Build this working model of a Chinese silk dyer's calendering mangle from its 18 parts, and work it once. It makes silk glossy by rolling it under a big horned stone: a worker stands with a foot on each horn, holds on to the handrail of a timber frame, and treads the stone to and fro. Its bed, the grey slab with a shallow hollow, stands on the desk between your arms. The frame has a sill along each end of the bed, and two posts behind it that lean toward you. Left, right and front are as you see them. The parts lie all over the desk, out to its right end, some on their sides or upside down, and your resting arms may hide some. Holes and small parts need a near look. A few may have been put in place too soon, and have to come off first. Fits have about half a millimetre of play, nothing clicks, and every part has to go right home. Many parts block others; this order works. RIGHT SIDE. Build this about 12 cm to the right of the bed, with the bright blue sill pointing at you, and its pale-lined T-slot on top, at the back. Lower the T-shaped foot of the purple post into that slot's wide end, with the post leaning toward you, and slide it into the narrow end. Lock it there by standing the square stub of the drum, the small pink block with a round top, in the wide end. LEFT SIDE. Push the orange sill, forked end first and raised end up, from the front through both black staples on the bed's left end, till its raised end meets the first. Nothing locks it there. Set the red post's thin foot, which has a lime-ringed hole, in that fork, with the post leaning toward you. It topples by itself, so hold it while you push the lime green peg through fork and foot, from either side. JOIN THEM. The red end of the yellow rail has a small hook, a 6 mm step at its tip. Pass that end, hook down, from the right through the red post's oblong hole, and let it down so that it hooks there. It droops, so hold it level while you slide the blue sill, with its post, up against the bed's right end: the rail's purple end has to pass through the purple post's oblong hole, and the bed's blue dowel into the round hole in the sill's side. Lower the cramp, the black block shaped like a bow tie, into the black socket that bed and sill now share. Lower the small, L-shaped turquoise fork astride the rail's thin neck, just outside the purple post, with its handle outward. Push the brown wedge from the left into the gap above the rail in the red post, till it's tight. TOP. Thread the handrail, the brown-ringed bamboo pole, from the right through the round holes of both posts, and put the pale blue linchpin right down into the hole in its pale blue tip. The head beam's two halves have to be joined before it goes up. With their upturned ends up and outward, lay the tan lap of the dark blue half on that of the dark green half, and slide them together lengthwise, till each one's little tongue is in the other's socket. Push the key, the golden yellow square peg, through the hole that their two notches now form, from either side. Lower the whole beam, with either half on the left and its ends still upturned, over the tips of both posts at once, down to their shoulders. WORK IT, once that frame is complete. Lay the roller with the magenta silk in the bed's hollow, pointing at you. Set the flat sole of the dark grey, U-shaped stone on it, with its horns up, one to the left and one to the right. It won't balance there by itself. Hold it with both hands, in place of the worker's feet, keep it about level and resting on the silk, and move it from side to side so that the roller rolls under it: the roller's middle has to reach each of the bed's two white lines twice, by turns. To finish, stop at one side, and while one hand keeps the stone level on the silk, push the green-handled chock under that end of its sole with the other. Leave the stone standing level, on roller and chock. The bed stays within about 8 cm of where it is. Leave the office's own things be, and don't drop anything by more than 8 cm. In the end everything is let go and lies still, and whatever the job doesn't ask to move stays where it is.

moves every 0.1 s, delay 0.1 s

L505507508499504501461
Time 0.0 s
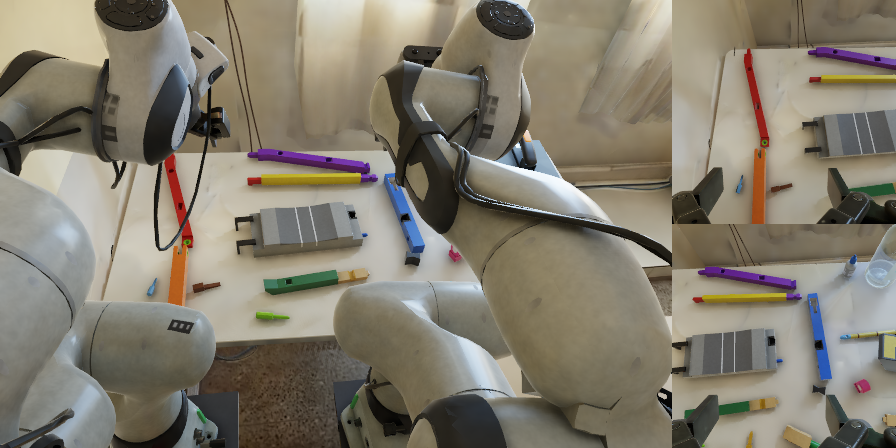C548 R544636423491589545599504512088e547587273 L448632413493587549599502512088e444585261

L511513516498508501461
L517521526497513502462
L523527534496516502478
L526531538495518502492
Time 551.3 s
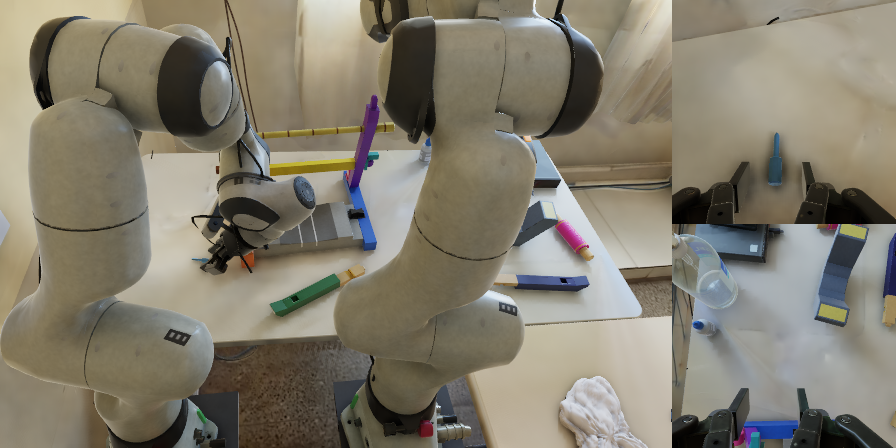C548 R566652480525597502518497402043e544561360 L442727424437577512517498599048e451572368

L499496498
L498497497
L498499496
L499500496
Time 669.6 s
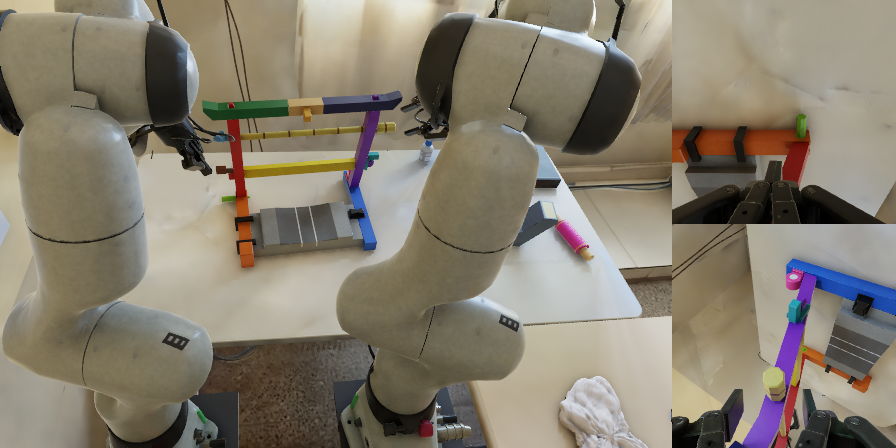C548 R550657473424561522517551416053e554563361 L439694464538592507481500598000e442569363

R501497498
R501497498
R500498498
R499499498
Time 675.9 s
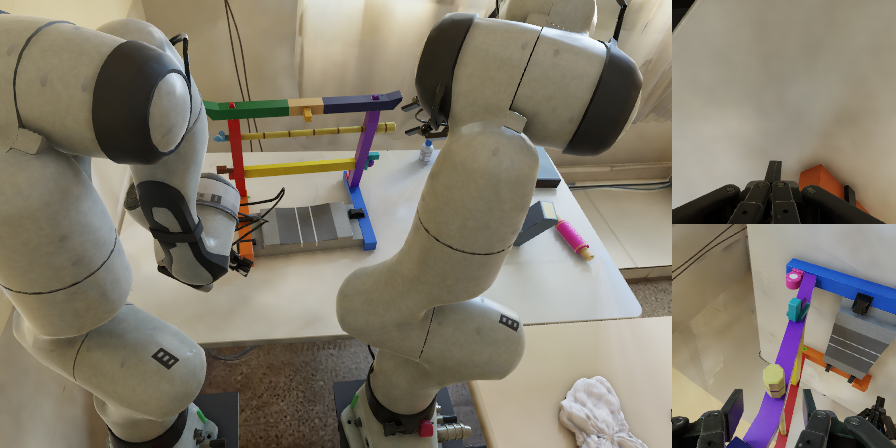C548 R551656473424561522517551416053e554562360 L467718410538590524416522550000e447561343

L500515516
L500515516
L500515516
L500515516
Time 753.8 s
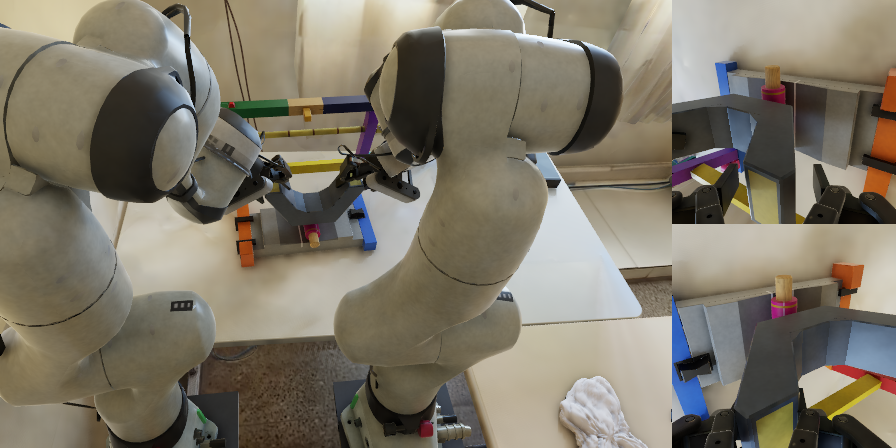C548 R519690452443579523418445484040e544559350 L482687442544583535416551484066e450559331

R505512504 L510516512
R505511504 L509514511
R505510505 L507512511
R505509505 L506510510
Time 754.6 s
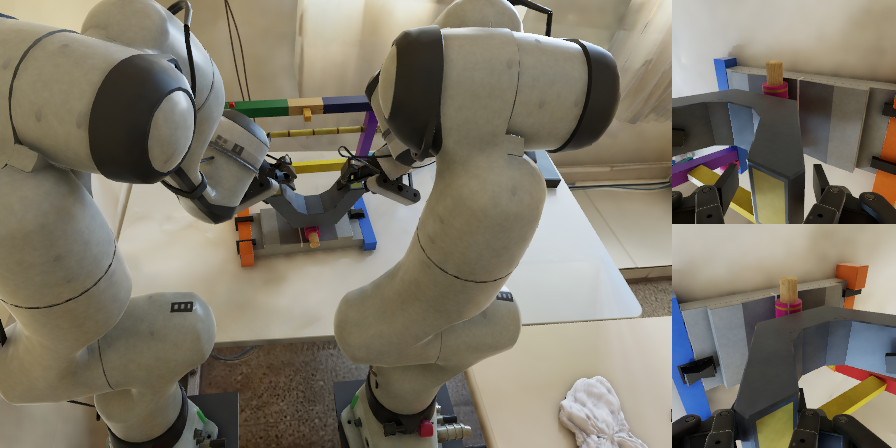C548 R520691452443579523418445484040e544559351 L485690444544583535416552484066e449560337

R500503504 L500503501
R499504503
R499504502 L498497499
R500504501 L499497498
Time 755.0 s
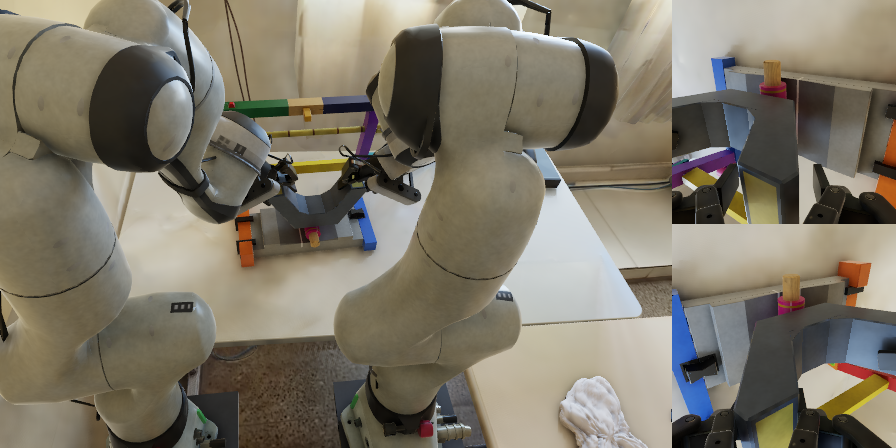C548 R520692453443579523418445484040e544559352 L485692445544583534416552483066e448560341

R501504500 L499497498
R501504499 L499497498
R501504498 L499497498
R501504497 L499497498
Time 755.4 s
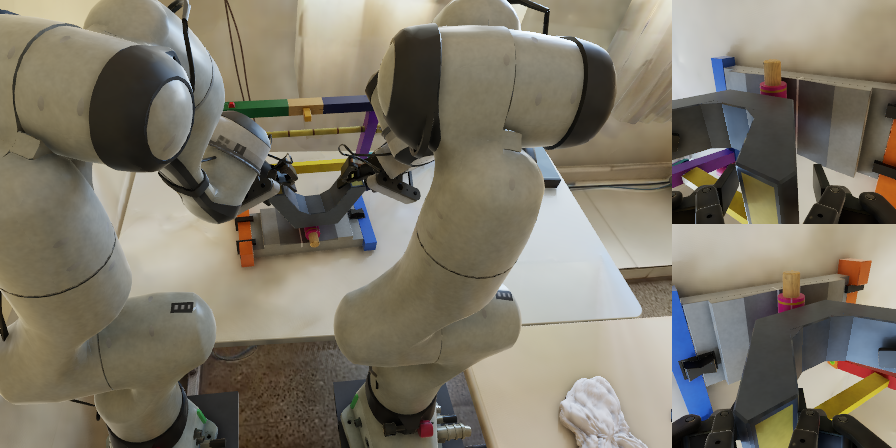C548 R520692454443579523418445484040e544559352 L485692445544583535416552483066e448560341

R501504497 L499497498
R501504497 L499497498
R501504497 L499497498
R501504497 L499497498
R501504497 L500498497
R501504497 L500500497
R501504497 L500501496
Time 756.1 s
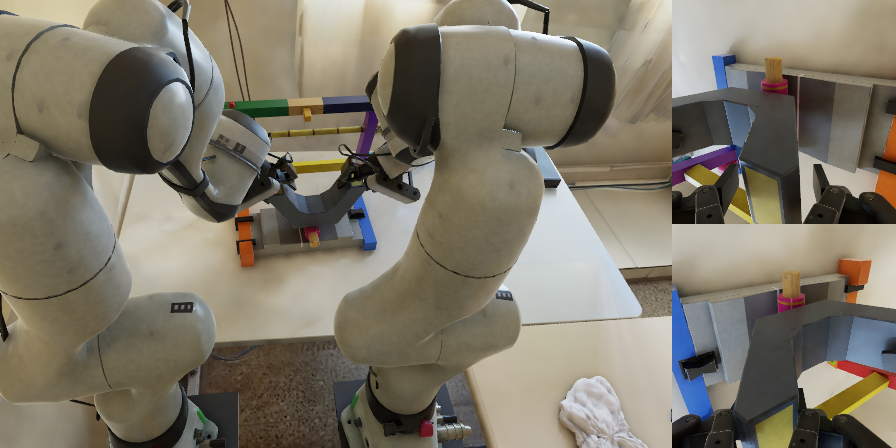C548 R520692454443579523418445484040e544559352 L485691446544583535416552484066e448560340

R501504497 L500501496
R501504497 L500501497
R501504497
R501504497
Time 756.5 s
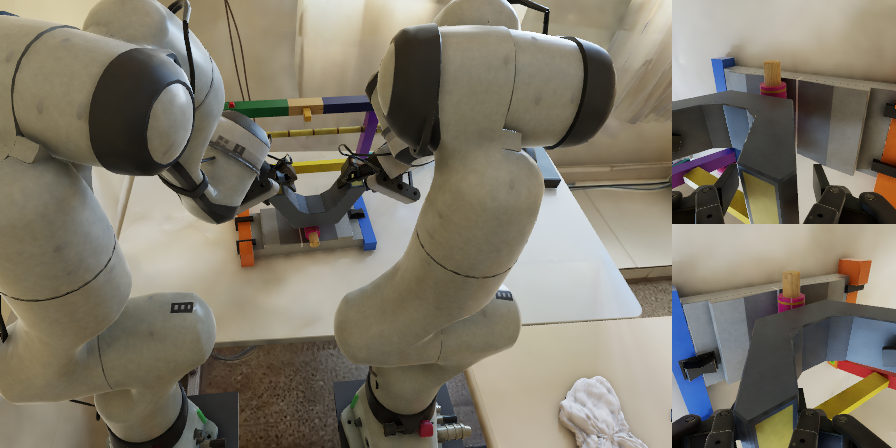C548 R520692454443579523418445484040e544559352 L485691445544583535416552484066e448560339

R501504497
R501504497
R501504497 L500500501500500500460
R501504497 L500500501500500500460
R501504497 L500500501500500500460
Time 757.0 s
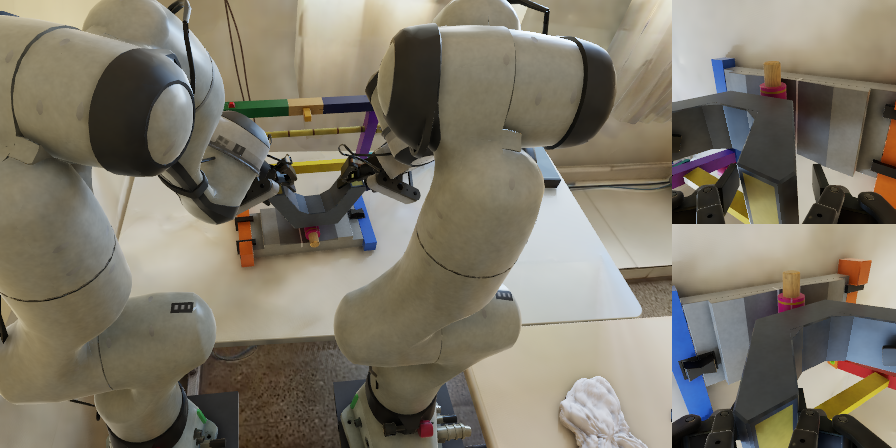C548 R520692454443579523418445484040e544559352 L485691444544583535416552484057e448560339

R501504497 L500500501500500500460
R501504498 L499500501500500500460
R501504498 L499500501500500500460
R501504498 L499500501500500500460
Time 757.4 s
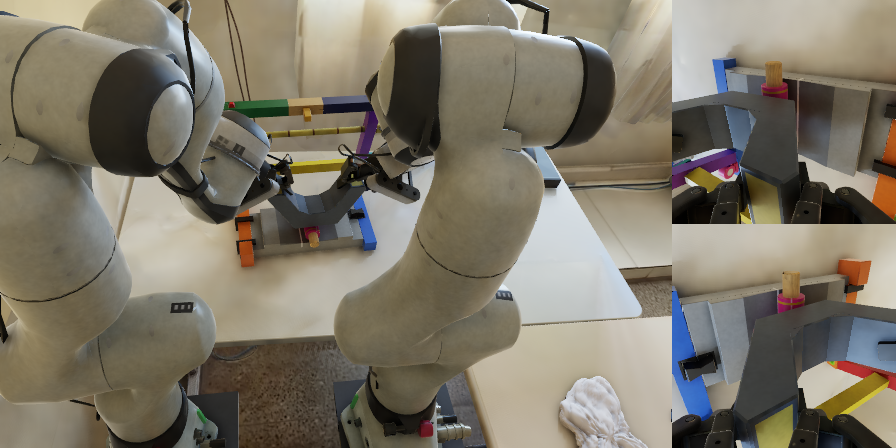C548 R520692454443579523418445484040e544559352 L485691445544583535416552484040e448560339

R501504498
R501504498
R501504498
R501504498
R501504498
R501504498
R501504498
R501504498
R501504498
R502504498
R502504498
R502504498
R496504497501501500490 L494502500501501500490
R491505496502502500490 L489504500502502500490
R481506495503503500490 L479506498503503500490
R473505494504502499490 L471508496503505500490
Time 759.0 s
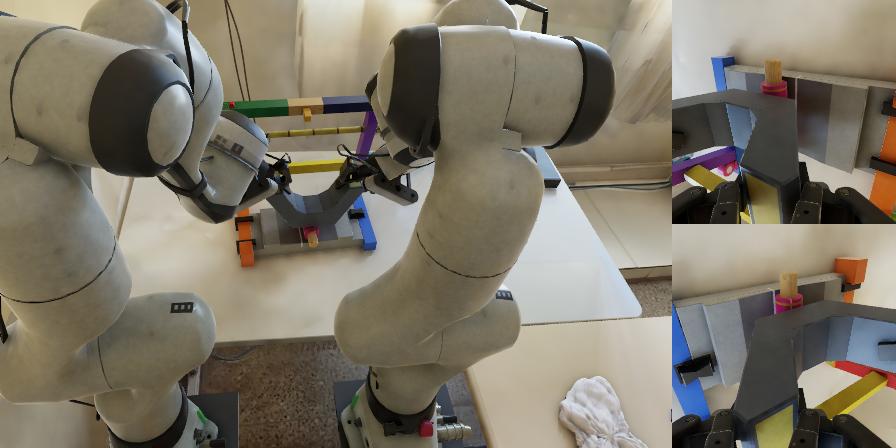C548 R519692454442578524419444486040e543559352 L483691445544582535416552484041e448560339

R469505493504501497490 L468508494502505500490
R471504494503500496490 L469509494502504501490
R475504495502500496490 L474509494501504501490
R485505497501499497490 L483508496501504502490
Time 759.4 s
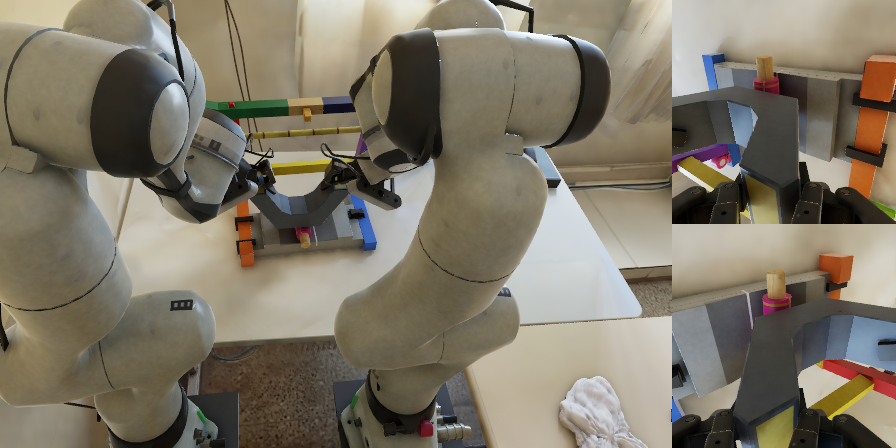C548 R510692452442577527419443486040e542559351 L475690444546581536417553486041e447559337

R488505497501500497490 L486508496501504502490
R490505497501500497490 L488508497501504502490
R490505497501500497490 L488508496500504502490
R489505497500500497490 L487508496500504502490
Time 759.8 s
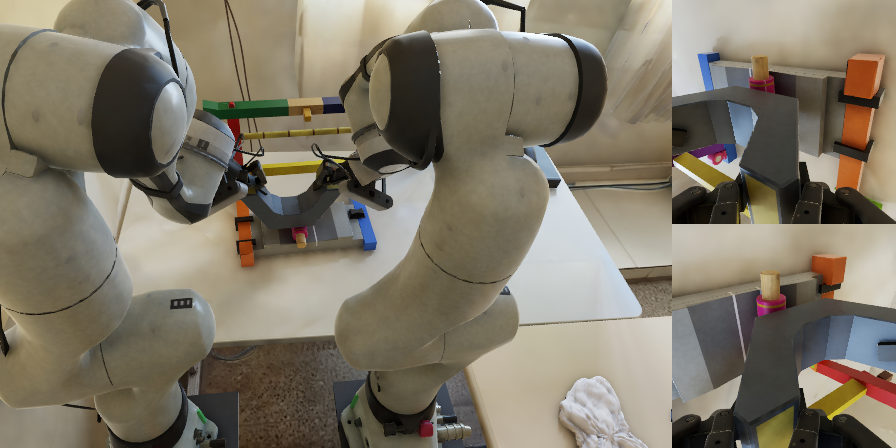C548 R506692451442577527419443486040e541559350 L471690443546581537417554486041e447559336

R489505497 L487508496500504503490
R490505497 L488508496500504503490
R490505497 L488508496500504503490
R493506497 L491508497500504503490
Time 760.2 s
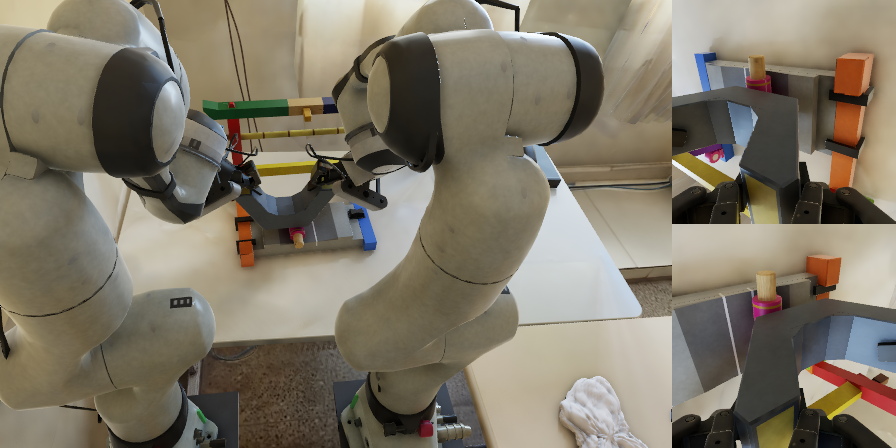C548 R503691451442577527419444485040e541559350 L468690443546581537417554486041e446559335

R496506498 L494508497500503503490
R498506498 L496508497500503503490
R499506498 L497508498500503503490
R499506498 L497508498500503503490
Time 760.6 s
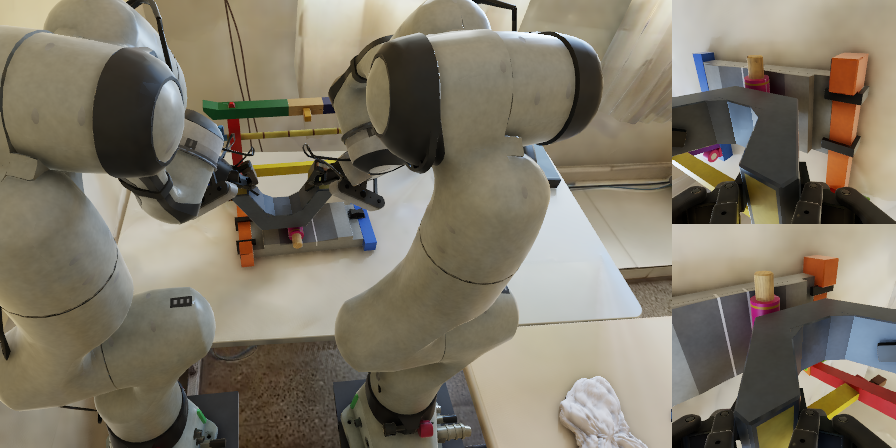C548 R502691450442577527419444485040e540559350 L467690442546581537417554486041e446559335

R499506498 L497508498500503503490
R499506498 L497508498500503503490
R499506498 L497508498500503503490
R505506500501500498490 L503508499501503502490
R511506501 L510508500502502501490
R524506503503500498490 L522508502503501500490
R536506505504500499490 L534508504504500499490
R546506507503500499490 L544508507503501499490
R551506509 L549507509
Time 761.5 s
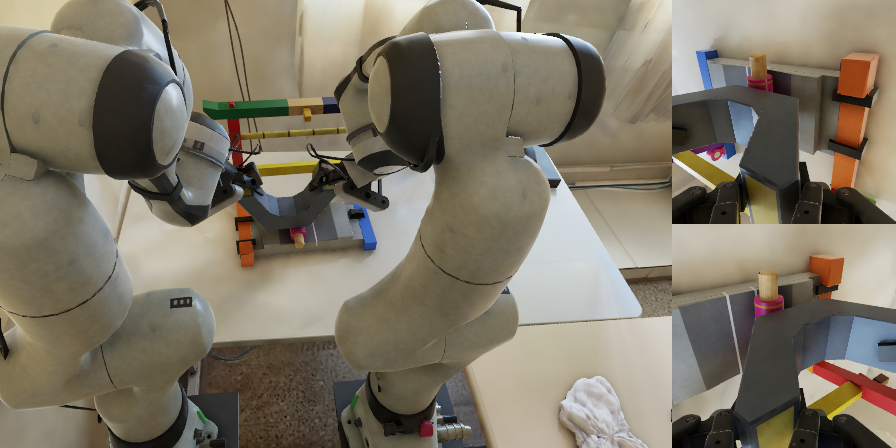C548 R505692451442576528419444484040e541559349 L470691443546580539418555486041e447559335

R550505510 L549507510
R546504509 L544506510
R539504509 L538506509
R528504508 L527506507
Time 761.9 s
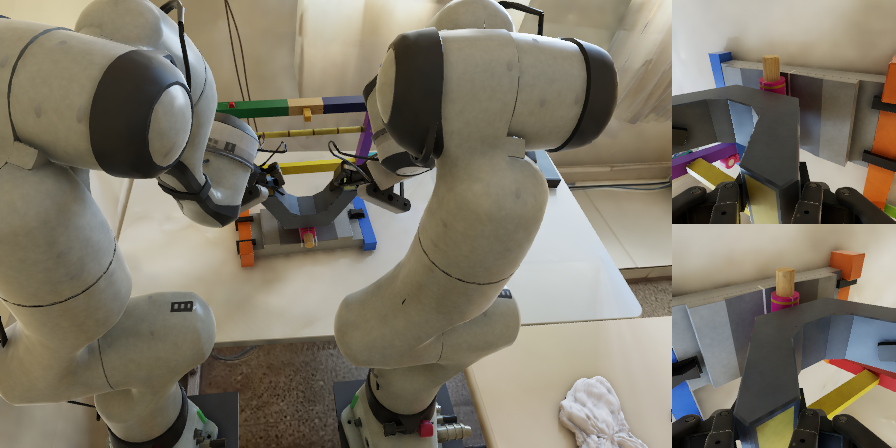C548 R517692452442575531419444484040e543559350 L482691444546579540417555487041e448560338

R524504508 L524505506
R522503508 L521505506
R522503508 L521505506
R523503508 L522505506
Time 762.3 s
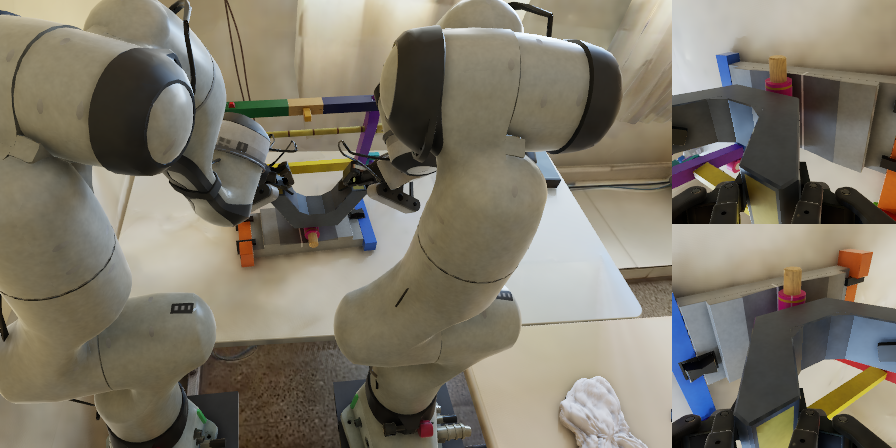C548 R521692453442575531419444484040e544559350 L486691445546579540417555488041e448560340

R523503508 L522505506
R522503508 L522505506
R522503508 L521505506
R520503508 L519505506
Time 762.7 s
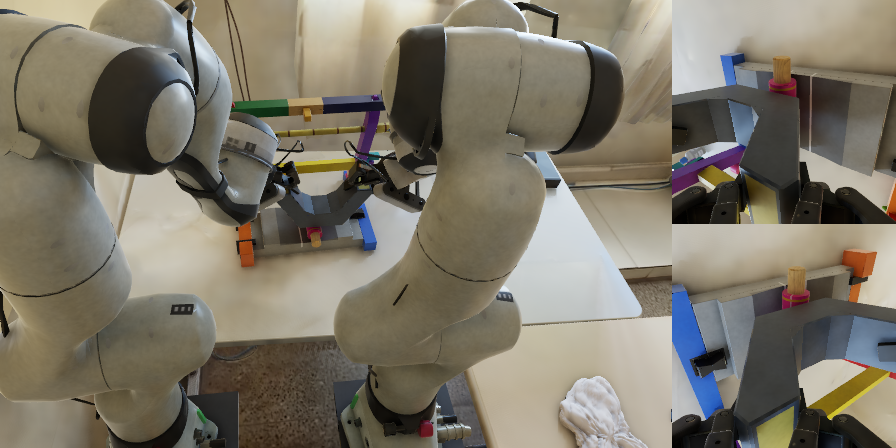C548 R524692453442575531419443484040e545559351 L489691446546579540417555488041e449560341

R517503507 L516505505
R514503507 L514505505
R513503507500498498490 L512505504
R512503507500498498490 L512505504
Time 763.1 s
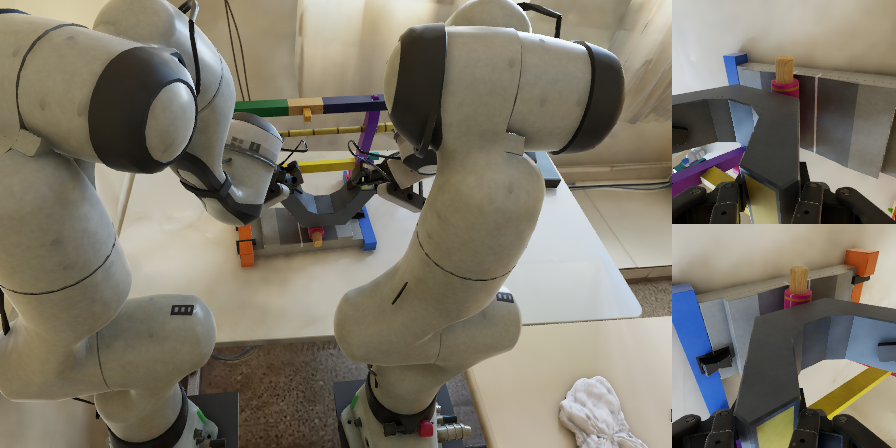C548 R526692454442575531419443485040e545559351 L491691446546579540417555488041e449560342

R512503507500498498490 L512505504
R512503506500498498490 L511505504
R510503506500497498490 L509505504
R507503505500497498490 L506505503
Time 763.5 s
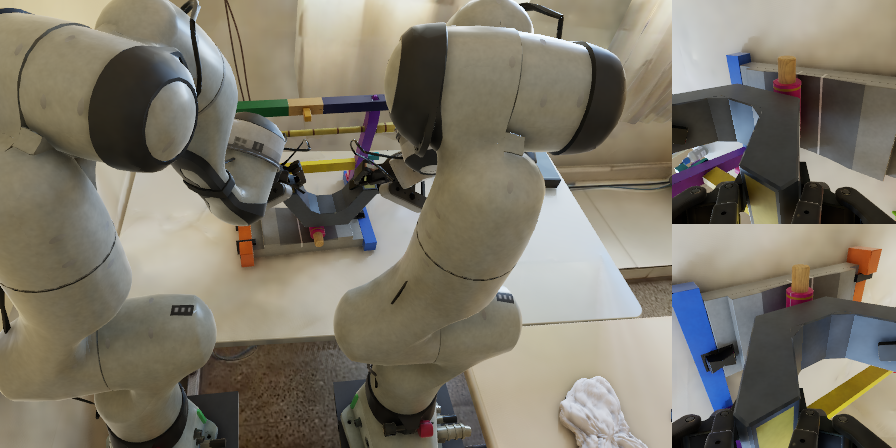C548 R528692454442575531419444485040e545559351 L492691446547579540418555487041e449561342

R504503504500497498490 L504505502
R503504504499497498490 L503505502
R503504504499497498490 L503505502
R498504503500497498490 L497505501
R492504502500497498490 L491506500
R481504500501498499490 L480506498501499499490
R469505498 L469506496
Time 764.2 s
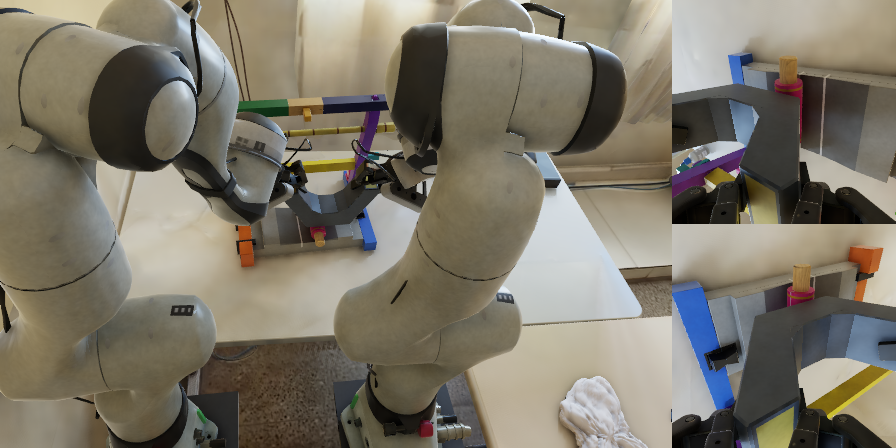C548 R528692454442575532419444485040e545559351 L493691447547579540418556487041e449561342

R459505496 L459506493
R453505493 L452506491
R454504491501498498490 L453506489
R459504489501498498490 L458507489
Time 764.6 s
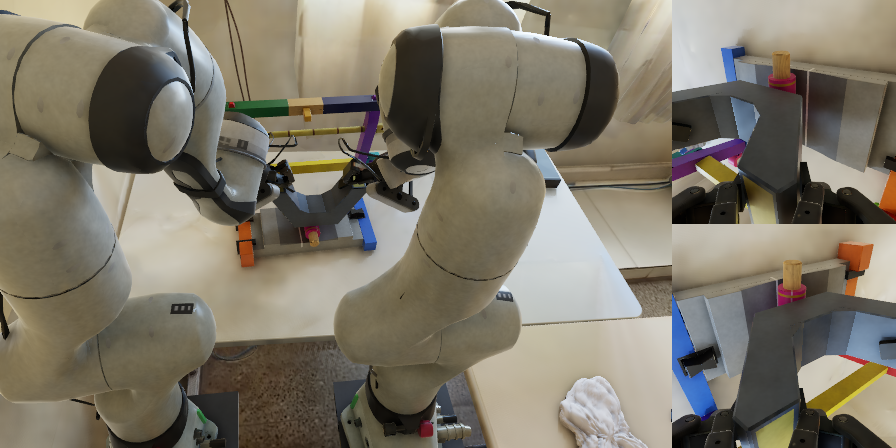C548 R519692454442574532419443485040e544559351 L484690446547577542419557485042e448560340

R466504489500498498490 L464507489500503502490
R476505490500498498490 L474507491500503502490
R479505491500498498490 L477507491500503503490
R481505491 L479506492500503503490
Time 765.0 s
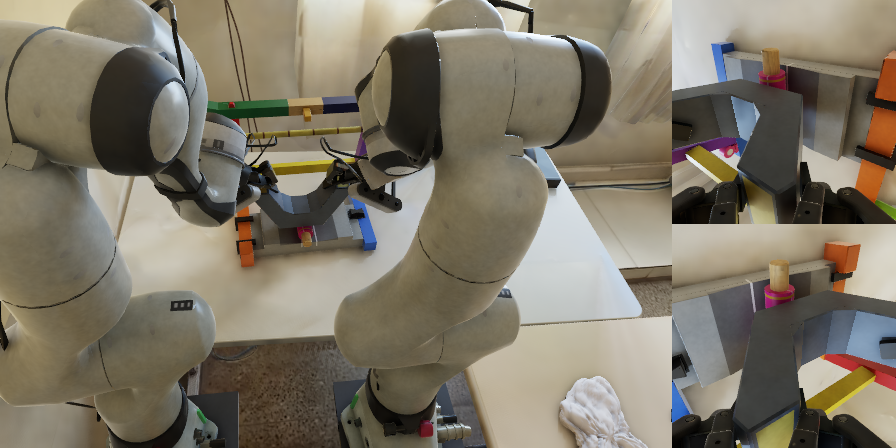C548 R512692453442575533419444485040e542559350 L477690445548577543420559485043e447559337

R481505491 L479506492500503503490
R480505491500498498490 L479506491499503503490
R480505491499497498490 L478506491499503503490
R480505491499497498490 L478506491499503503490
